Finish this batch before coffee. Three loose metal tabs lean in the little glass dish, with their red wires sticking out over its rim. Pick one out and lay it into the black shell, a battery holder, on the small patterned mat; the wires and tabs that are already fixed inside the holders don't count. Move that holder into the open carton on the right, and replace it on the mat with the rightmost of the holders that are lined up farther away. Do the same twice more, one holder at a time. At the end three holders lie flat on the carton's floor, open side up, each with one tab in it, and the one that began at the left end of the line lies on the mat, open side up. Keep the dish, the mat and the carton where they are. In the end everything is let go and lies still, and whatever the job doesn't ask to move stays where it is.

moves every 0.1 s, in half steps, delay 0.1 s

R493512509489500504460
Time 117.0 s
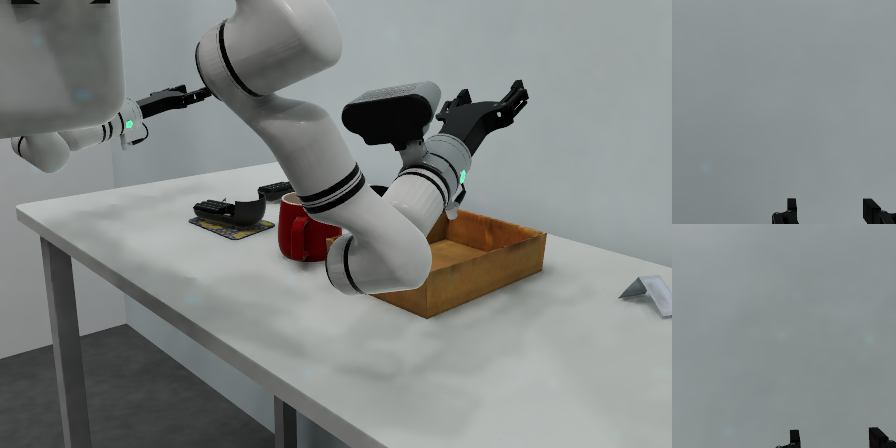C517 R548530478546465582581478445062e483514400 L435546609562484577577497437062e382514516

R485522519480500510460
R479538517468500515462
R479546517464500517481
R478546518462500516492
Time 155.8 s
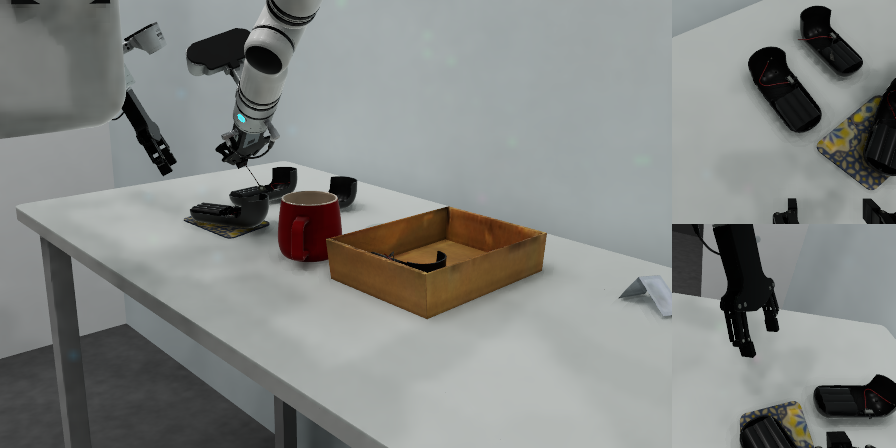C517 R459568548473561574578468554000e498486446 L429575568546589504509500400062e348475544

R466520504504484498500
R480536502505486496500
R478540498502486497500
R477522497502490501500e474512510
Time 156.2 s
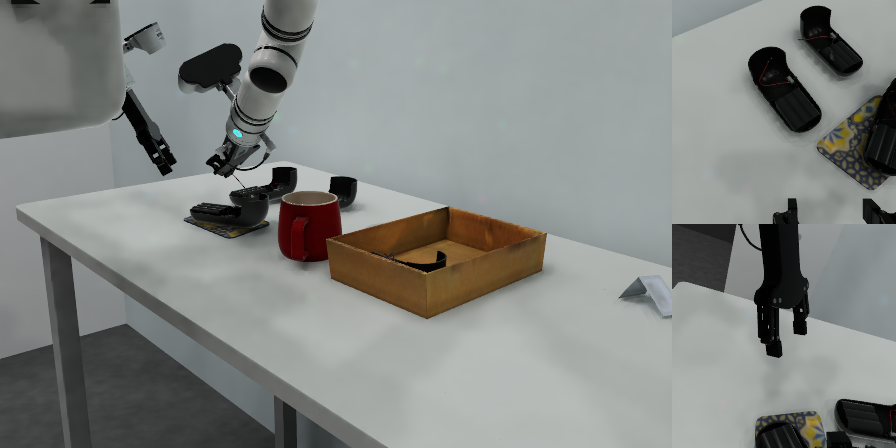C517 R455574549468560573571465561000e493488448 L429575568546589504509500400062e348475544

R486516502
R494518501
R494520498
R491518498
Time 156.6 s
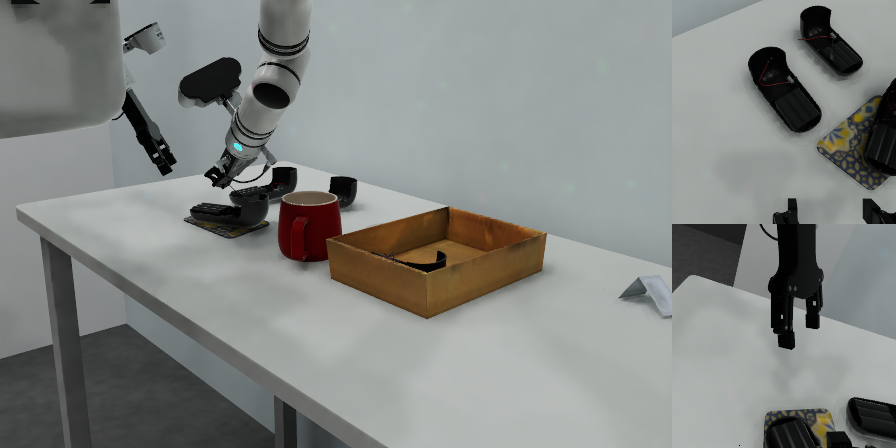C517 R454577549466560573570464562000e489491449 L429575568546589504509500400062e348475544

R491512498
R491510498
R494512498
R495516496e485522491
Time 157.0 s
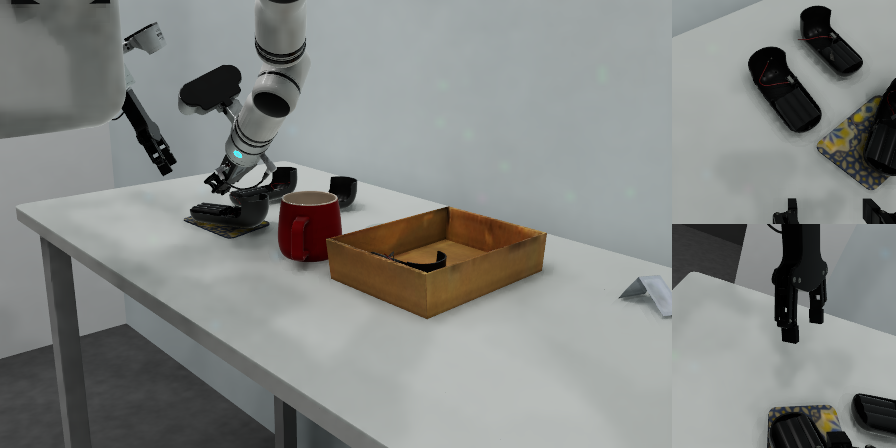C517 R455580549466560573570464562000e487493449 L429575568546589504509500400062e348475544

R492512497e486520489
R494510495
R491504498
R493500499
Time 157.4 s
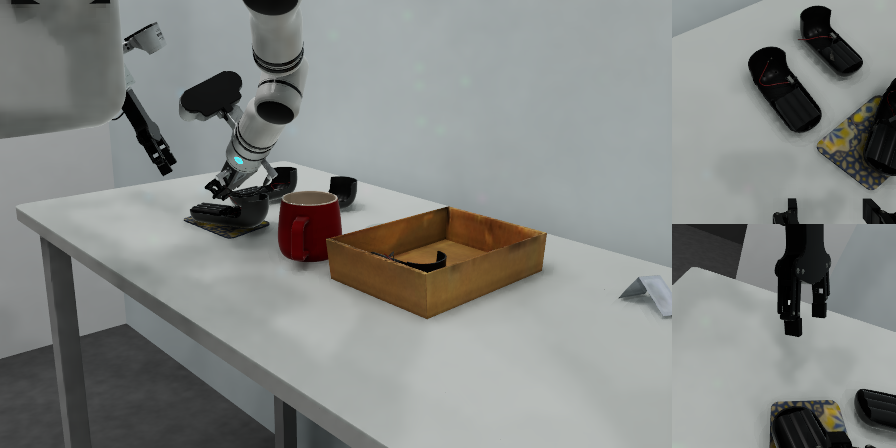C517 R454581549466560573570464562000e485495448 L429575568546589504509500400062e348475544

R493500499
R496500499
hold
hold
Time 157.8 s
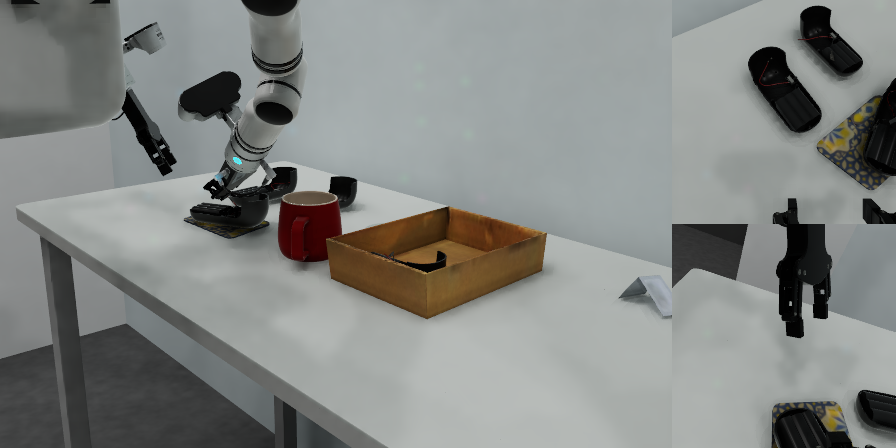C517 R454581548466560573570465562000e485495448 L429575568546589504509500400062e348475544

R497500500500500500514
R499500502500500500511
R500500500500500500508
hold
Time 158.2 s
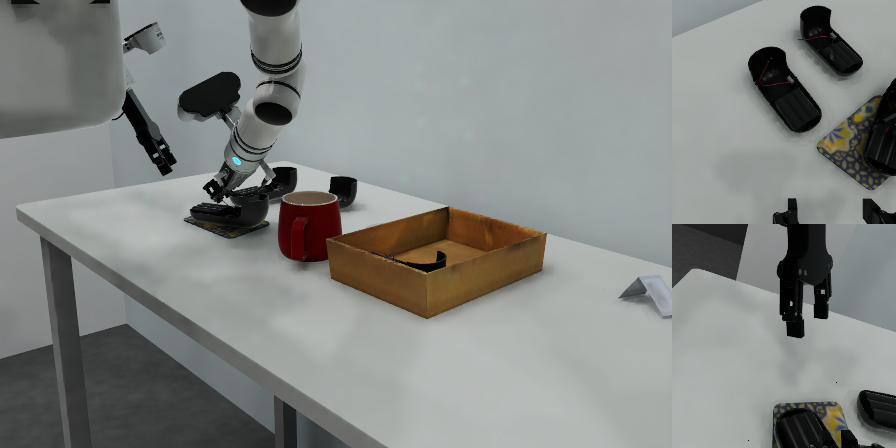C517 R454581549466560573570465562012e484496448 L429575568546589504509500400062e348475544

hold
hold
R502486501497506500500
R500474503494512501500
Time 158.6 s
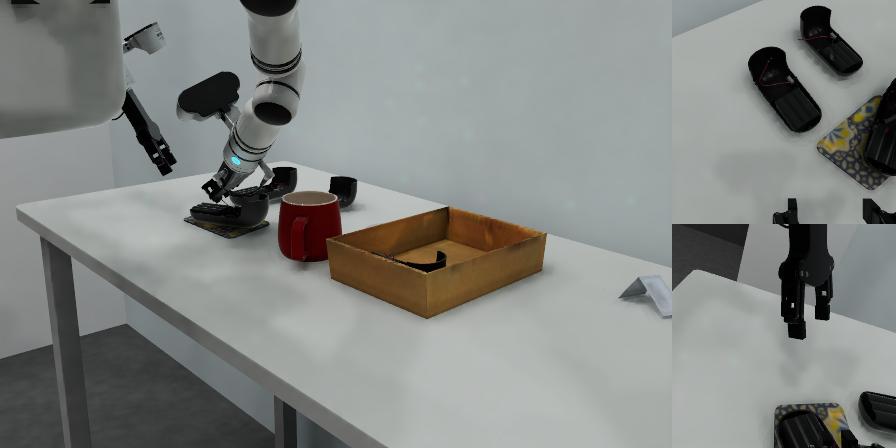C517 R453581548466560573571466561012e486494448 L429575568546589504509500400062e348475544

R503468502491522505515
R510470500488530506515
R513472493485532506510
R517476488485532506500
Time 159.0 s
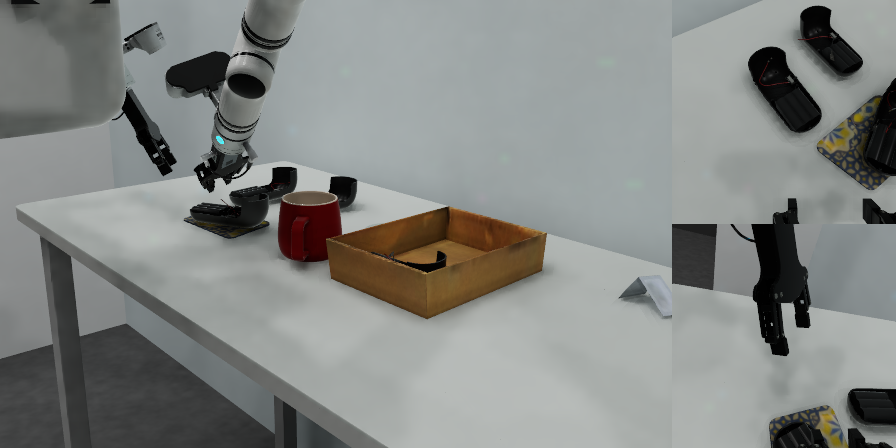C517 R453575548477565572583475550026e492489449 L429575568546589504509500400062e348475544

R525484484485532506500
R525490481485532506500
R526496480484534508500
R524498478485532509500
